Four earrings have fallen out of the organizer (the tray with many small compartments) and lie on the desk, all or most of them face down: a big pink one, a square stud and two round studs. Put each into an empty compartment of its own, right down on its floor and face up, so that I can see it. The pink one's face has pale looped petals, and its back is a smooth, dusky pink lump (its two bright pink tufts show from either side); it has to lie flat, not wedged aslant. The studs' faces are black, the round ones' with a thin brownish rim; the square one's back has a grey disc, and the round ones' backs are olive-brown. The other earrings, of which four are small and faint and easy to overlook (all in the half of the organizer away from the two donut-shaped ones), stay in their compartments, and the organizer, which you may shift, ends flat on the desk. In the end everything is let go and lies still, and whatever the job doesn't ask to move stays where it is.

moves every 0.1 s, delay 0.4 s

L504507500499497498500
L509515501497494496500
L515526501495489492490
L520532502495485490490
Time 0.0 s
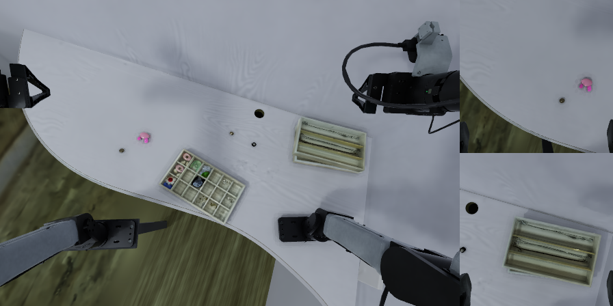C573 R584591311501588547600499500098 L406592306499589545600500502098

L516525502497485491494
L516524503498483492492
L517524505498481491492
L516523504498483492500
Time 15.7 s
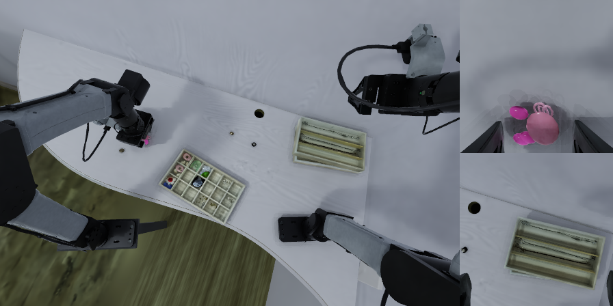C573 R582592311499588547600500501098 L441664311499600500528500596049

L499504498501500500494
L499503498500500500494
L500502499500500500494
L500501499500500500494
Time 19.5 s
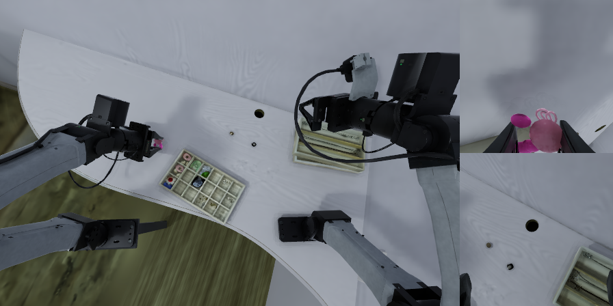C573 R557603314469573561594515529098 L456657305547584527520460589030

R460491501513487513500 L524458509518508482500
R459491499513486514500 L525455506519509481500
R457489498513484516500 L526453505521511479500
R462488499512486514500 L524456505519510482500
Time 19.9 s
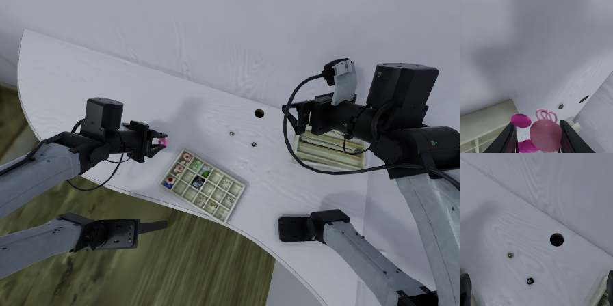C573 R546605314455564562588521542098 L461651305560573533517448584030

R461488496512485515500 L524453502520512481500
R458487493513483516500 L525449499522513480500
R464487493511485513500 L522453499520512483500
R462486490511484514500 L520449496521513483500
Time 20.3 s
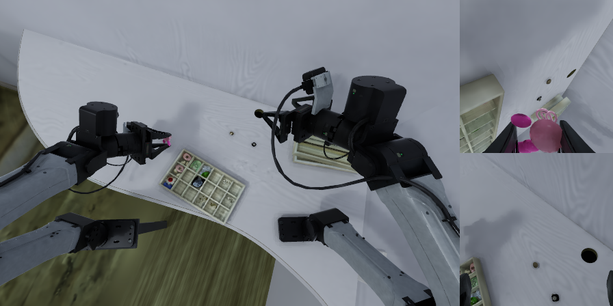C573 R535608312441555559579526555098 L465646303571561535514439578030

R460485488512483515500 L520445494523514482500
R465489488509485513500 L516450493521513484500
R467491487508485513500 L512448486521513484500
R469489486509485514500 L509444479521514485500
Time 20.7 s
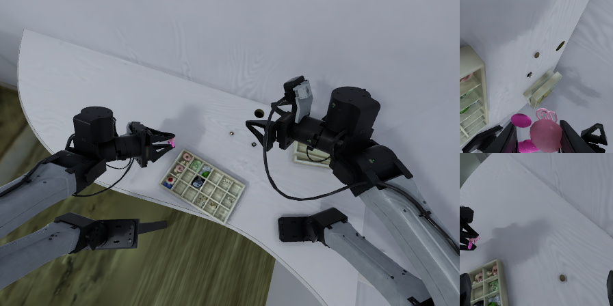C573 R524610309428544553568530567098 L469640301581548534511430571030

R468491484509484513500 L507442475521514485500
R467493478508482513484 L506442471522516485500
R466491473509481514484 L504445468521517486500
R471490475508483514491 L503454472519515488500
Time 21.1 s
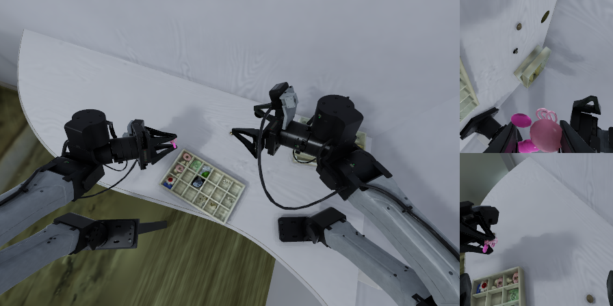C573 R515611305417534544555532577098 L472633297589534531508422562030

R471490473508483514481 L507462479519515489500
R470489473508483514481 L510471486519515490500
R472490473508484513489 L511475491518513491500
R474489476508485513489 L514475495519513491500
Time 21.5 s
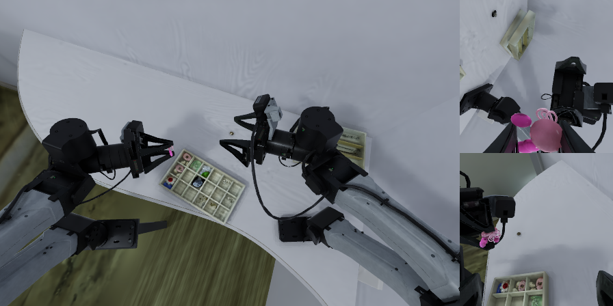C573 R505614298408525531538534586083 L473621288595520524505414551030

R478486482508487512489 L516473497521512491500
R479486484507488512494 L517471498522512491500
R483487487506489510500 L514471498521510491500
R485488490506491509500 L509471497519508492500
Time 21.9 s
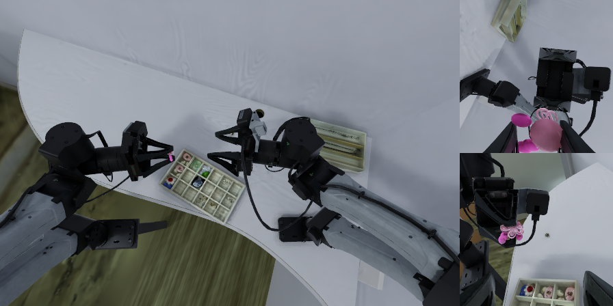C573 R496616290403516517521534592062 L474620285598512516504411545030

R487488493505492508500 L505471497517506493500
R487488495505493507500 L503473497515504494500
R487487496504494506500 L503476497513504495500
R486485497505494506500 L503479497511504496500
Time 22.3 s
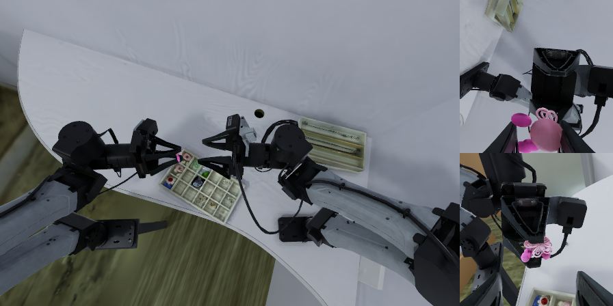C573 R490616286401509507510532594054 L479620285599507508503408540030

R486485498505494507500 L502480497511504497500
R489487499504495506500 L502482498510503497500
R492488499504496505500 L502483499509502497500
R494487498504497505500 L501486500508501498500
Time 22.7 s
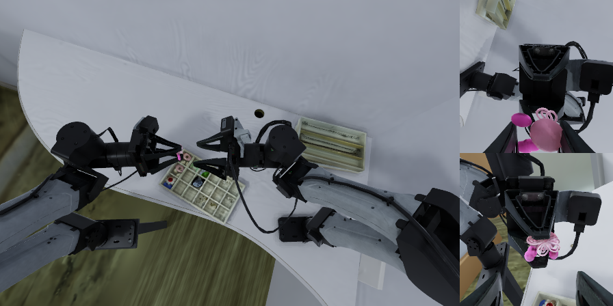C573 R487616285400507502504531595054 L479617285600504507501406535030

R495487498504497505500 L501491500505500499500
R495489498503497504500 L500496501
R496490499503498503500
R496492499502498503500 L500502502
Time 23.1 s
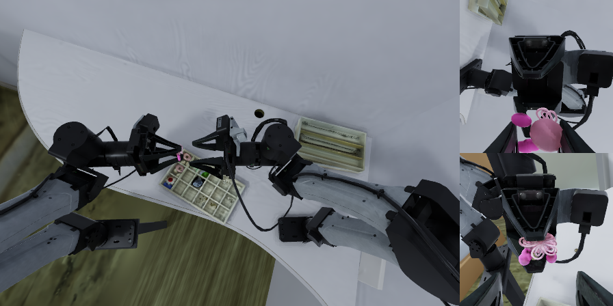C573 R485616285400505500501530595054 L479614284600502505500405530030

R498495499 L500502501
R499498500 L500502501
L500502501
L500502501
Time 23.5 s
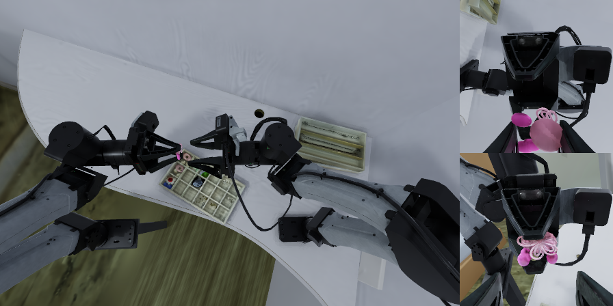C573 R484614285400503498499528596054 L480612284600500504499403526030

L500502501
hold
hold
hold
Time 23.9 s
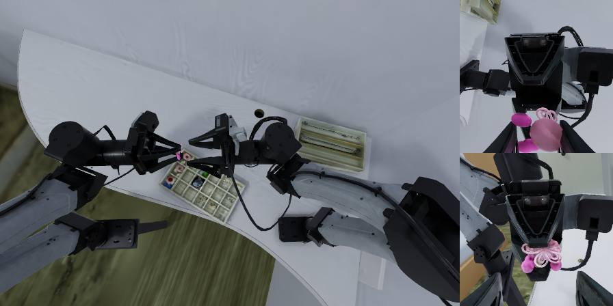C573 R484613285400501497498527596054 L480612284600500504499403526030

R499500501500499497500
R497500502501497495500
R495499502501494491500
R494501501502491488500
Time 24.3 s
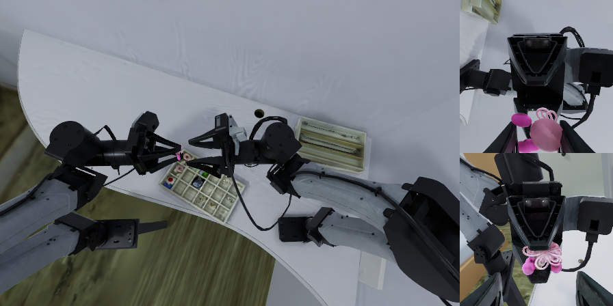C573 R484613285400501497497527596054 L480613284600501504500404527030

R494504500501491488500
R495508499500493490500
R498513497499495492500
R498516497498497493500
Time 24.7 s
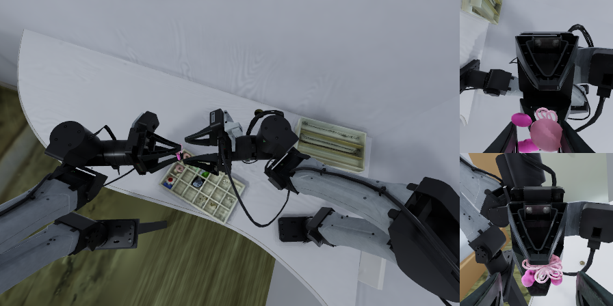C573 R481610286400504493494526596054 L480613284600501504500404527030

R496514496498499495500
R495510497499499496500
R494507497499500497495
R493506499500501498495
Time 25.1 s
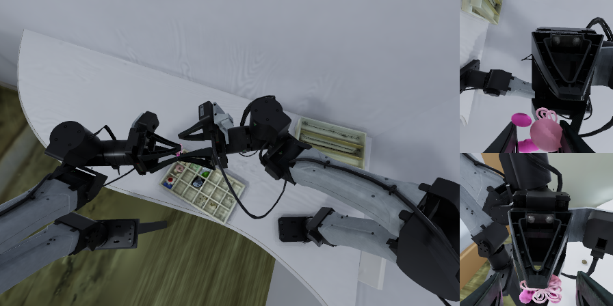C573 R479609286401510487490525596054 L480613284600501504500404527030

R495506500500501498494
R497505502500501498494
R499503503500502499494
R500502503500502499494
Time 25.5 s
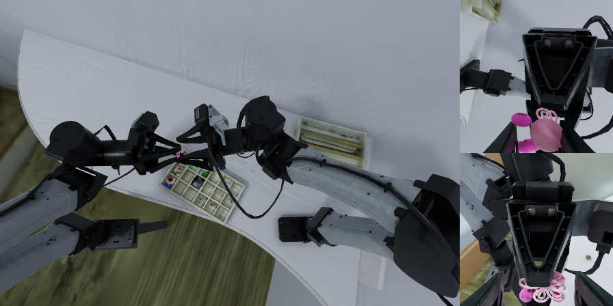C573 R478611285402512485489526596051 L480613284600501504500404527030

R500503502500502499494
R500503502500501499494
R500503501500501499494
R500503501500501499494
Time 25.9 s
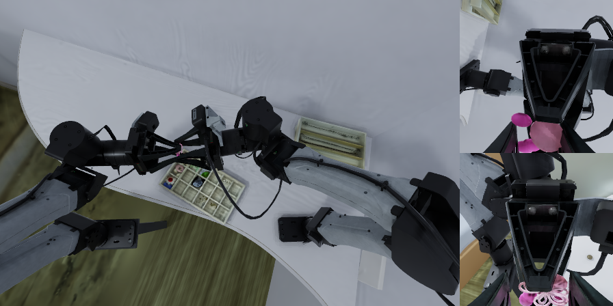C573 R477611285402513485489527596042 L480613284600501504500404527030

R500503500500500499494
R500503499500500499494
R501503499500499499494
R501503499500499499494
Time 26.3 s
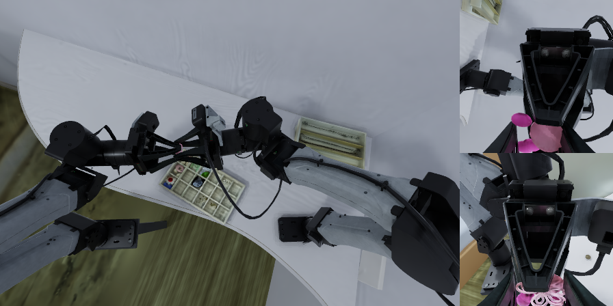C573 R477611286402513486490526596034 L480613284600501504500404527030

R500503499500499499495
R500502499500499499507
R501502499
R501502499
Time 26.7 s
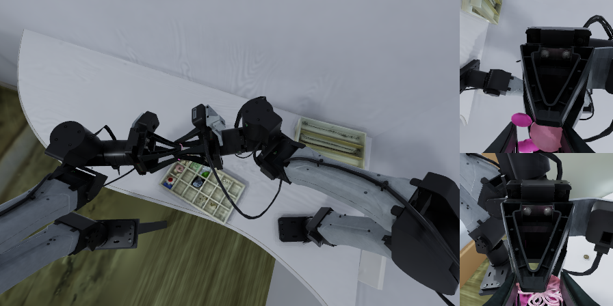C573 R477611286402513487491526596030 L480613284600501504500404527030

R500502499
R500502499
R501502499
R501502499
